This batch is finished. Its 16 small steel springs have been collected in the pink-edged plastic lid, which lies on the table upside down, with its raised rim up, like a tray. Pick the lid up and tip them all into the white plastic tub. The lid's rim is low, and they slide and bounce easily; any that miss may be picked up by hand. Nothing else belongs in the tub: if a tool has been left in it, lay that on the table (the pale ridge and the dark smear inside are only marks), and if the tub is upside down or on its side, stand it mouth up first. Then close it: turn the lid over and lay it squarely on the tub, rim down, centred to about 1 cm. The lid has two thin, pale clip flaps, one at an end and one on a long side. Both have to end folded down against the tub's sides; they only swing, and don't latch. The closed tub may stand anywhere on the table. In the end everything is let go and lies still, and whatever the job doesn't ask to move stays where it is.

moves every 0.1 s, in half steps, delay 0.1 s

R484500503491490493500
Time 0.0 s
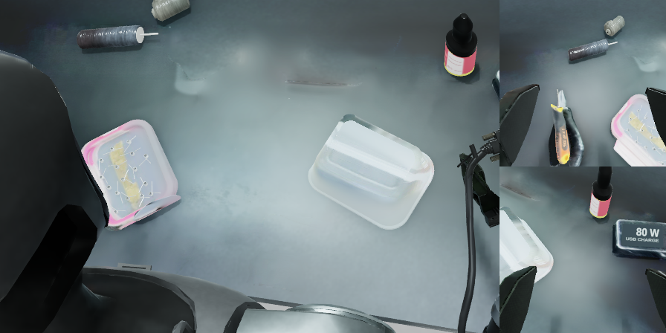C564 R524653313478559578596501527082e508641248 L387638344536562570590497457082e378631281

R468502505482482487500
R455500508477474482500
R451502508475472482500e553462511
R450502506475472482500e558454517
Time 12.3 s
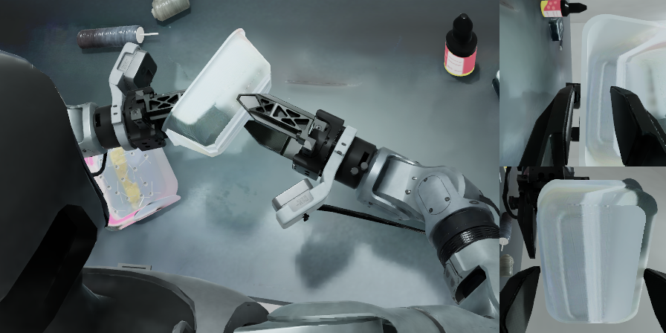C564 R460645326414477545519403485077e516634268 L453652331599503512504400494027e396641291

L502504500
L502504500
L502504500e494494503
L502504500e494494503
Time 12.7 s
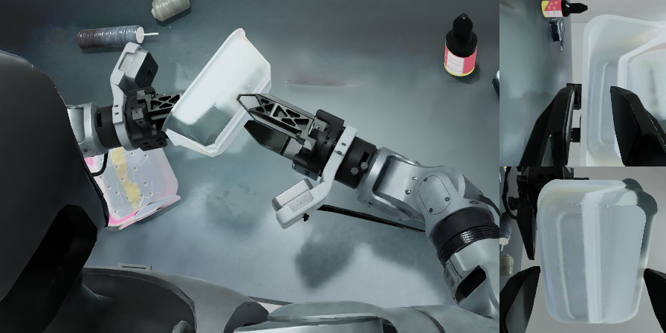C564 R460645326414477545519403485077e516634268 L453652331599503512504400494027e397641291

L500504500
hold
hold
L498502500498500500473
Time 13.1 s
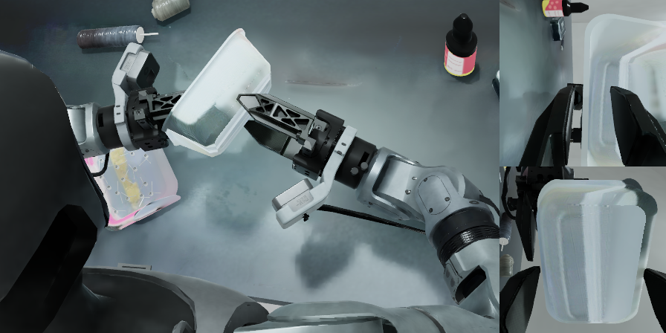C564 R460645326414477545519403485077e516634268 L454653331599504512504400494027e396641291

L498502500498500500473
L500500500500500500487
hold
hold
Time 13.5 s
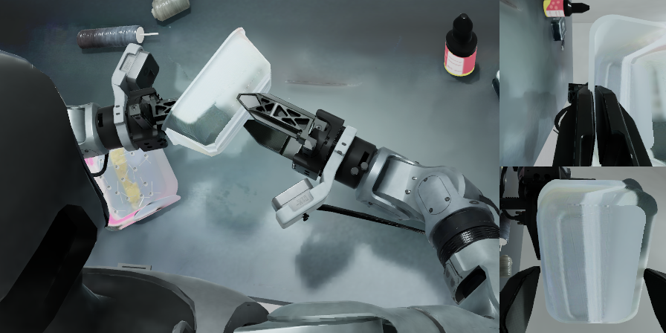C564 R460645326414476545520403485077e516634268 L453653331599504512505400495003e396641291

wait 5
R506504497500500500514
R513504494500500500507
R526508487500500500505 L489498508
R536508482 L478496516500500502498
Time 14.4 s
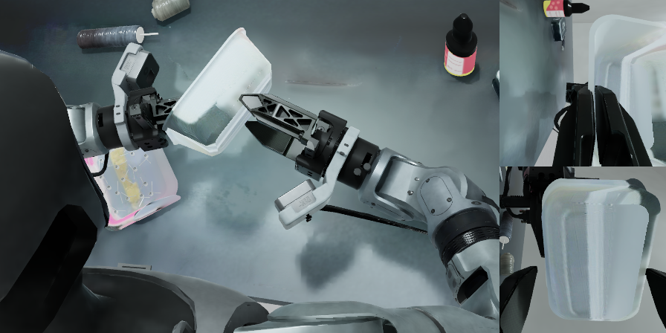C564 R461646326414477545518403485081e516634267 L453653331599504512505400494003e396640291

R546510470498500500500 L476504516506498511498
R550514461 L484514511512498520498
R540512447489498496500 L491522506517496530498
R524508437485498492500 L491530508520492535498
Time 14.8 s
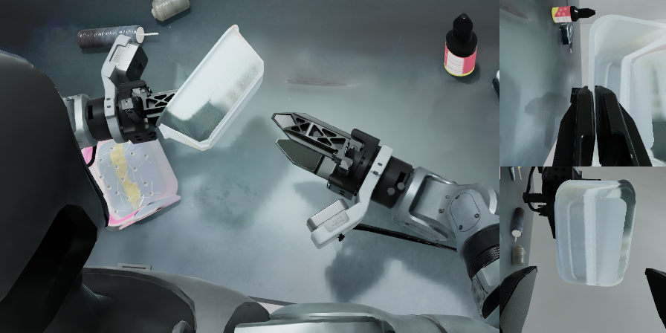C564 R469649320414481546515402487081e520631263 L450654334598512513513401490003e394639292

R512506429478498488500 L491528508522492535498
R507500430478500488500 L493522509524492535498
R503500431477500486500 L493524507522492537498
R501500433478500488500 L493526507522490537498
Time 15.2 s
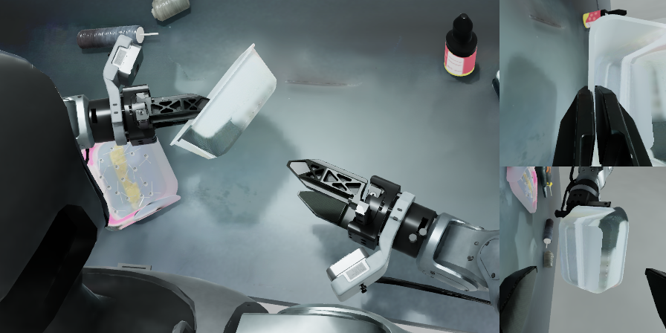C564 R472653307412497547504400502081e525624253 L449659334593531519535409478003e393640290

R499494458485500494500 L495516507516494524498
R499490482 L497514507516494524498
R500492498 L495520505517492530498
R502496500 L496526503522492535498
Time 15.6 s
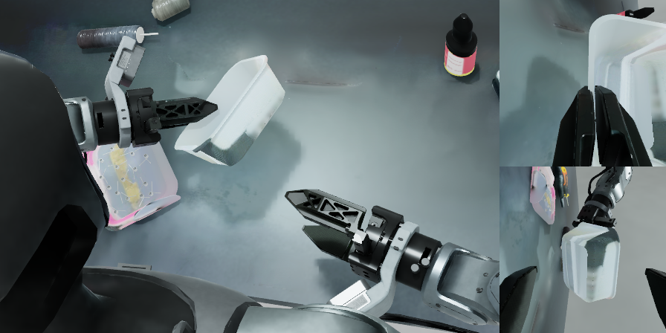C564 R472653300412506546498400510081e527619248 L449662335587542524548417471003e393641288

L496526503522492537498
L498526502522492537498
L498524502522492537498
L500522500522492537498
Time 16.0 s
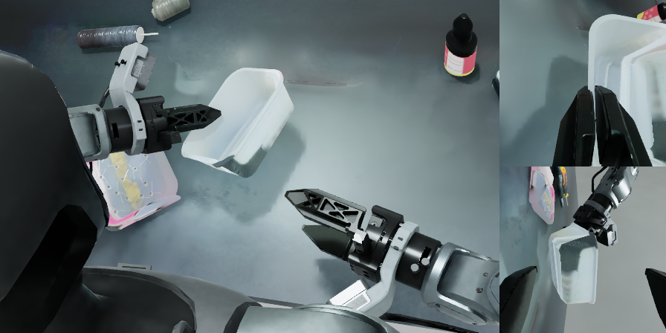C564 R472653300412506546499400510081e527619248 L448667335574557535567436462003e394643285

L500522500523492539498
L502518498523492539498
L502516498523492539498
L502514498522492537498
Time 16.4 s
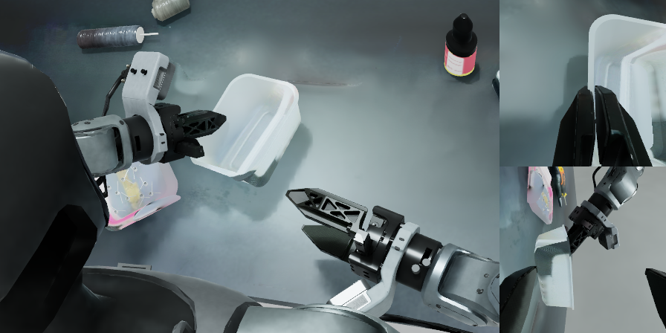C564 R472653300412505547500401510081e527618248 L449670335559567546580458457003e396645283

L502516498520492535498
L500518498514494524498
L498520498509496515498
L496520499503496508498
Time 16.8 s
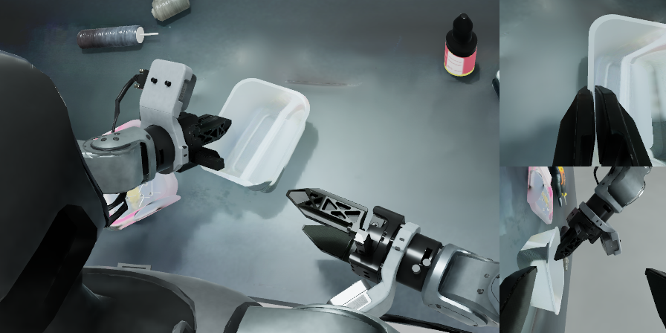C564 R473653300412505547500401510081e527618248 L449672335546570555587477456003e399646282

L498520498503498506498
L500516498
L500512498
L497512494
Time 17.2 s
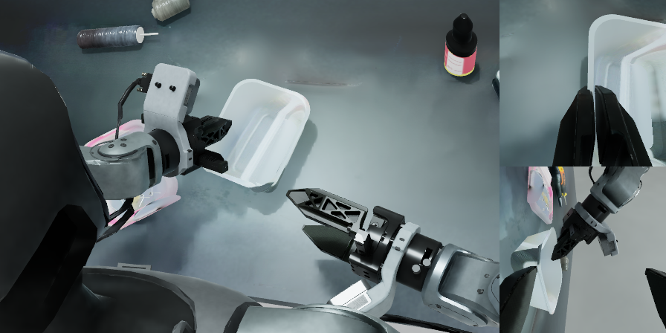C564 R473653300412505547500401510081e527618248 L449673335543570557588481457003e399647281

L497512494
L497512494
L497512494
L497512494
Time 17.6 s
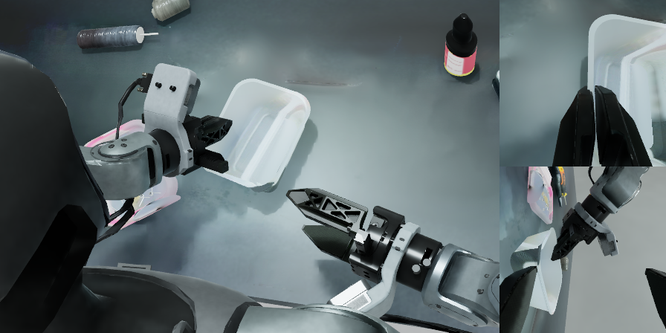C564 R473653300412505547500401510081e527618248 L449673335543569558588481457003e399647281

L497510494
L497510494
L497510494
L500504498498500500518
L500500500500500500518
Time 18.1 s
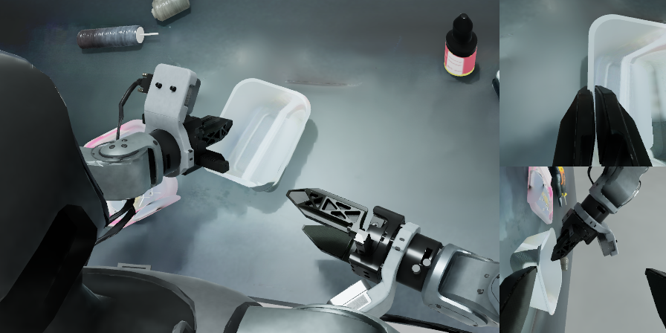C564 R473653300412505547500401510081e527618248 L449674335543570557588481457005e399647281

L492476489502500498513
L482452479505500495500
L461440474504498499500
L444438479504496501500
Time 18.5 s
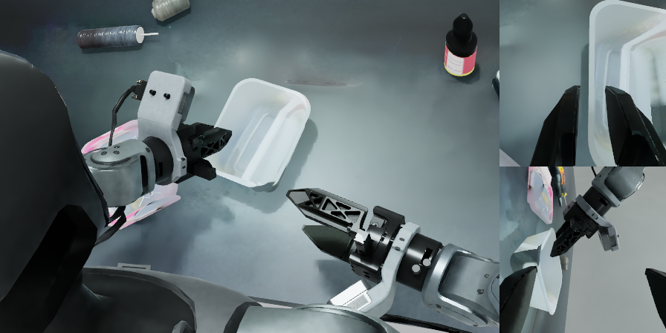C564 R473653300412505547500401510081e527618248 L447672332543571556588481457019e397647279

L432460493503496506500
L423482503501496508500
L423498511500494510500
L427500510499496506500
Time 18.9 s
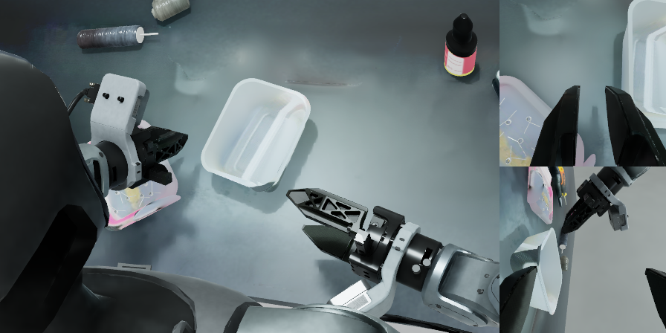C564 R473653300412505547500401510081e527618248 L434668330536574557591487459019e390644276

L425502511499496506500
L421504513501494508500
L420504517502494510500
L420502519504492510500
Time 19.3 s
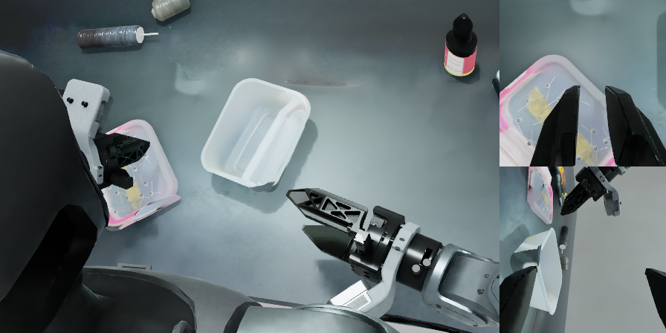C564 R473653300412505547500401510081e527618248 L421670330531577555592491461019e383639273

L422500519503492508500
L446496517505494503500
L456494517505496503500
L460494515505496503500
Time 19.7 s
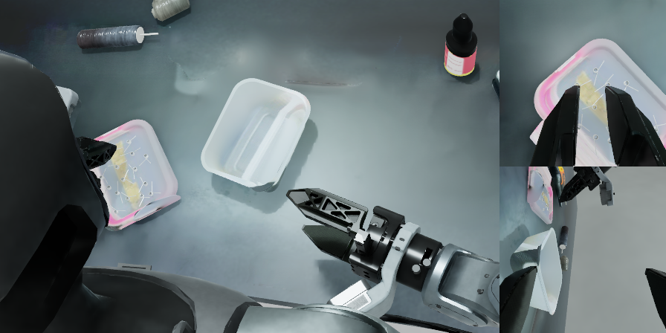C564 R473653300412505547500401510081e527618248 L410672331525580555593495464019e379635271

L458494513505496505500
L464492514505496505500
L470492515507498503500
L474492514505498503500
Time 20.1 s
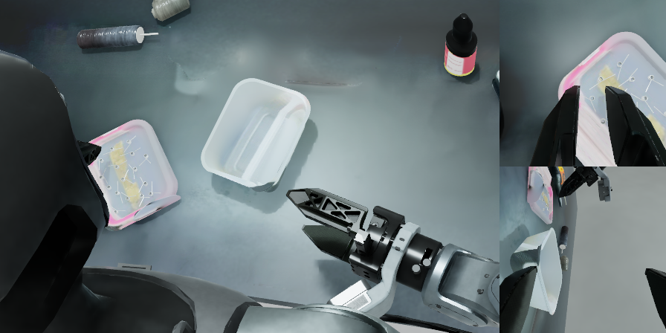C564 R473653300412505547500401510081e527618248 L404673332522581555594498465019e377632270

L476492512505498503500
L478490514504496501500
L478490514506496501500
L478490512506498501500
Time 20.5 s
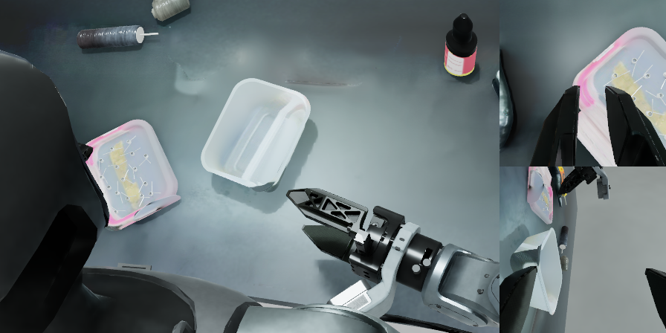C564 R473653300412505547500401510081e527618248 L400674332521581555594499466019e376631269

L484488511506498501500
L490486512506498501500
L496488511
L496488511
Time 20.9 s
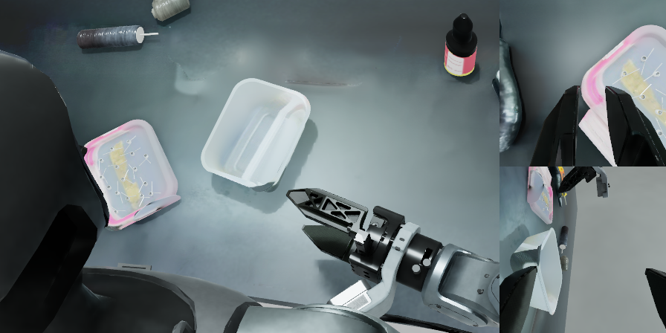C564 R473653300412505547500401510081e527618248 L398674332520581555594500466019e375630269

L496488511
L496488511
L496490511
L499492506
L499494504
hold
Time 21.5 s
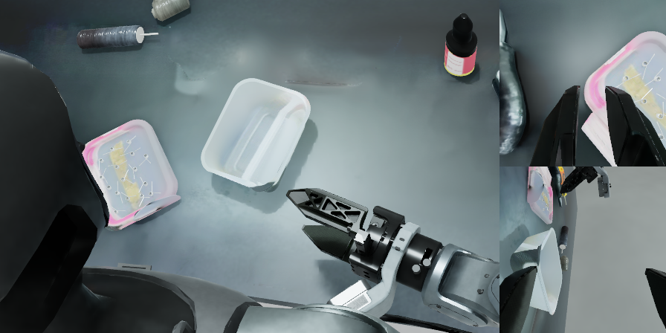C564 R473653300412505547500401510081e527618248 L398673333520580557594500467019e375630269

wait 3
L502506502
L502512502500502500500
L502516502
L500522498498504500500
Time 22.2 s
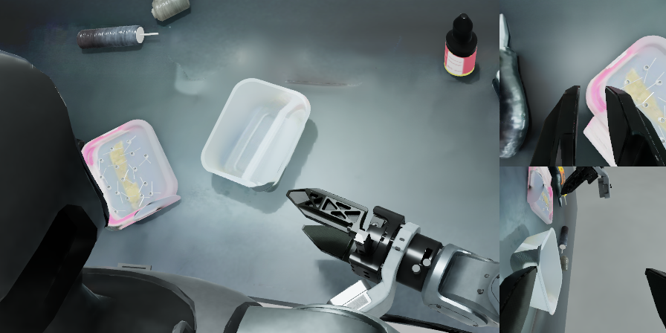C564 R473653300412505547500401510081e527618248 L398673334520579557594501466019e375630269

L502522500
L502520500
L502520498
L502522498
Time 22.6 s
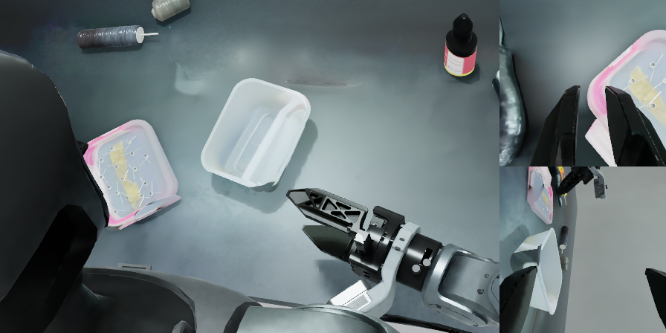C564 R473653300412505547500401510081e527618248 L398676334520580557594501465019e375631269

L502520498
L502520498
L504520497
L504520497
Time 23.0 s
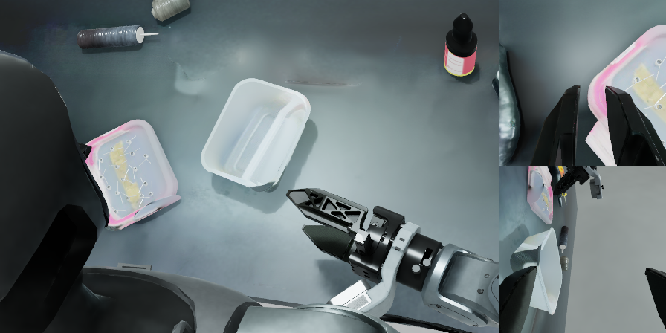C564 R473653300412505547500401510081e527618248 L398678334520580557594501465019e376631269

L501520496
L501518496
L502518498
L503520495
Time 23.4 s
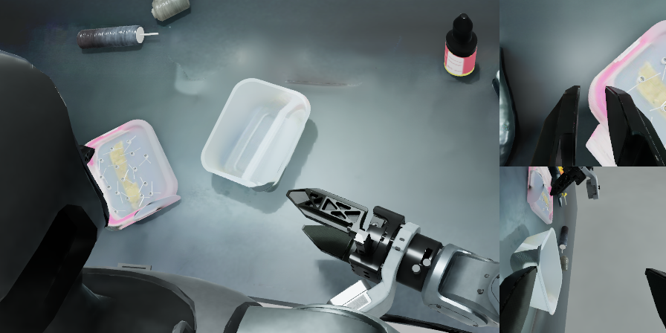C564 R473653300412505547500401510081e527618248 L398680335520579557594501465019e376632269

L503522493
L500526490
L500500500500500500500
L500500500
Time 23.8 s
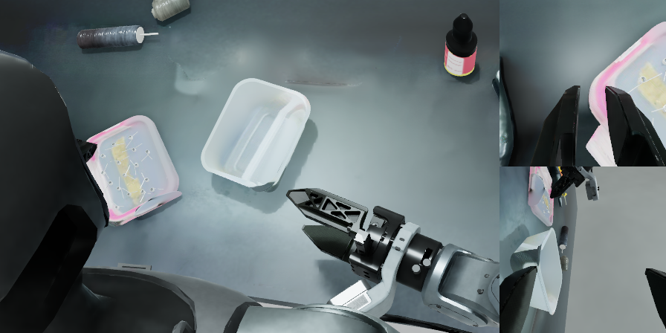C564 R473653300412505547500401510081e527618248 L398681336521577560594502465019e377633269

L499500496
hold
L502502498500500500481
L502502498500500500481
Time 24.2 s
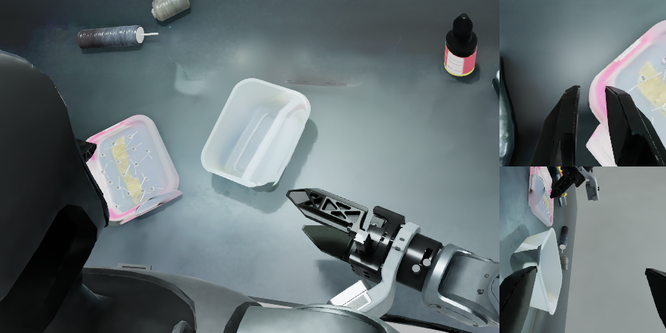C564 R473653300412505547500401510081e527618248 L398681336521578559594502465015e377633269

L502502498500500500491
L502502498500500500491
L500502498500500500491
hold
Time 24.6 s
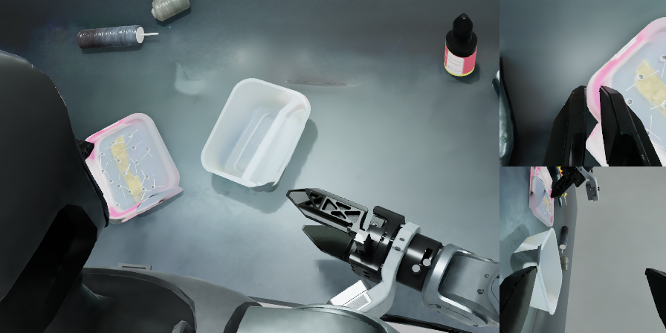C564 R473653300412505547500401510081e527618248 L398681336521578559594502465010e377633269

hold
hold
hold
R496500501500500500460 L500470498
